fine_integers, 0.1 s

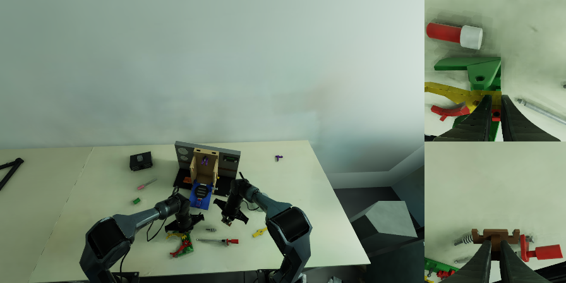R 230 -125 68, -27 20 -94, -58 -82 -1, 8. L 195 54 54, -17 -5 -99, 27 -96 0, 11. Camera -54 -41 936, 66 -3 -75, -3 -100 1
23000,-12499,6784,-28469,9067,4974,836,19486,5353,5448,30788,4257,-2677,1064

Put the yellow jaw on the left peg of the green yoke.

22982,-12504,6766,-28470,9072,4984,0,19283,5292,5113,30793,4333,-2721,0
